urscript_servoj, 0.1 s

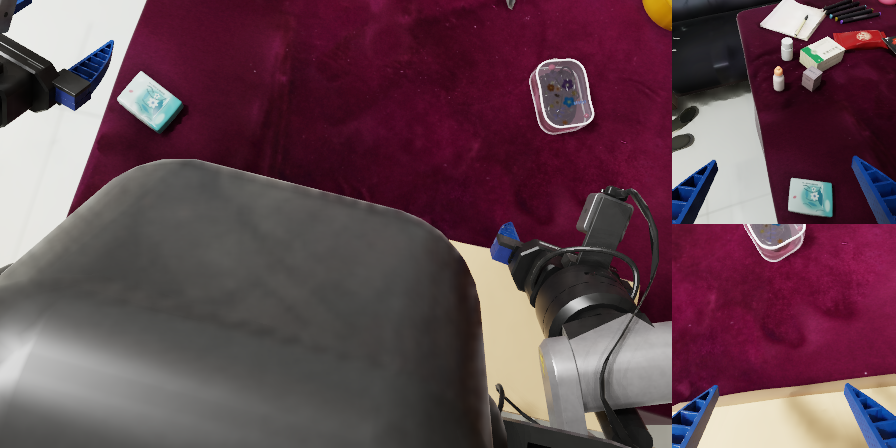R joints 24 -36 4 -144 160 -73 121, 263 -276 110, 51 3 -86, -10 -99 -9, 96. L joints 16 14 35 -142 -125 -77 -63, 342 317 238, 80 -21 -57, -26 -97 -1, 102. Camera 90 -53 949, 16 4 -99, 25 -97 0
servoj([0.4245, -0.6265, 0.0760, -2.5106, 2.7890, -1.2805, 2.1055]) # right
rq_move(16) # right
servoj([0.2755, 0.2384, 0.6156, -2.4836, -2.1829, -1.3364, -1.0945]) # left
rq_move(0) # left

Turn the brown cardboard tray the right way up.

servoj([0.8862, -0.4580, 0.0340, -2.5728, 2.8297, -0.8042, 2.1663]) # right
